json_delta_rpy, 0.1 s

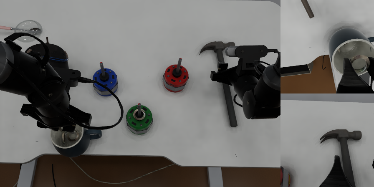R 414 -262 73, 84 4 -54, 4 -100 0, 54. L 209 167 112, -2 1 -100, -14 -99 -1, 31. Camera 4 -7 685, 45 0 -89, 1 -100 1

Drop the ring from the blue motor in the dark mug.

{"right": {"grip": 0.56}, "left": {"position": {"x": -1.9, "y": 0.6, "z": -0.3}, "grip": 0.20}}
